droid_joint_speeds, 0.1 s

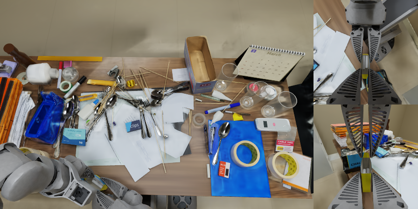R joints -95 -36 -36 -128 14 -33 15, 381 125 48, 44 77 -47, 86 -50 0, 30. L joints -23 54 123 -127 -18 35 -61, 399 154 110, -3 -6 -100, -87 49 0, 19. Camera 404 -78 812, 34 2 -94, 3 -100 -1

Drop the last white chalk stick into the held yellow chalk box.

[0.00, 0.00, 0.00, 0.00, 0.00, 0.00, 0.00, 0.76, -0.29, 0.14, -0.06, 0.03, -0.05, -0.15, -0.34, 0.70]
